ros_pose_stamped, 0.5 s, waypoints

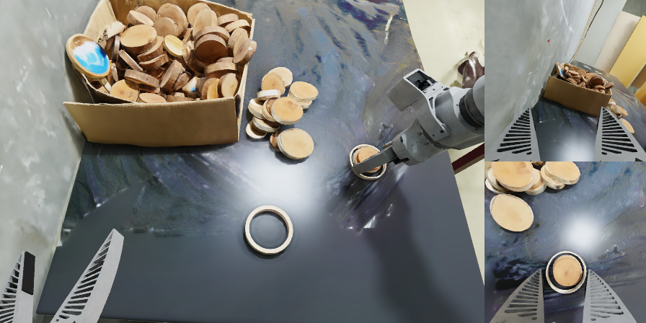R 549 -267 37, 17 10 -98, 51 -86 1, 79. L 363 252 188, 94 -2 -34, 9 -94 32, 119. Camera 288 65 592, 43 -8 -90, -7 -100 6
right_pose: {position: {x: 0.5486, y: -0.2673, z: 0.0366}, orientation: {x: -0.959, y: -0.264, z: -0.097, w: 0.024}}
right_gripper: {position: 0.0789}
left_pose: {position: {x: 0.3632, y: 0.2525, z: 0.1877}, orientation: {x: 0.808, y: 0.132, z: 0.564, w: 0.106}}
left_gripper: {position: 0.1192}

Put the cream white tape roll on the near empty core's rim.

right_pose: {position: {x: 0.5200, y: -0.2201, z: 0.0694}, orientation: {x: -0.955, y: -0.279, z: -0.095, w: 0.024}}
right_gripper: {position: 0.1099}
left_gripper: {position: 0.1185}
